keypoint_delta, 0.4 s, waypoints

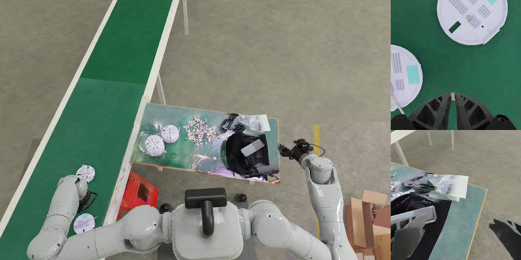R 443 1080 517, -19 58 80, 98 3 21, 79. L -572 1243 273, -15 99 -1, 0 1 100, 4. Camera 1299, -1 87 49, 100 2 0

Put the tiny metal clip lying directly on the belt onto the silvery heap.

R500500500 L507493508500501498499501507
